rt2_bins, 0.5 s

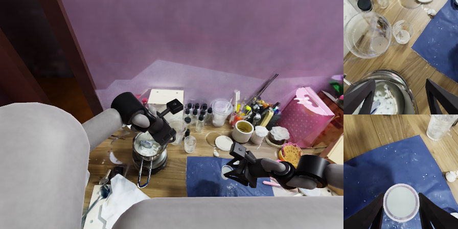R 348 -144 105, 29 63 -72, 90 -43 -1, 41. L 451 74 190, 28 -42 -86, -83 -56 0, 63. Base. Camera 63 59 685, 70 0 -71, -1 -100 -1

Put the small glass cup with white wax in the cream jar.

0 172 98 137 126 128 102 255 119 76 105 126 125 128 73 128 128 128
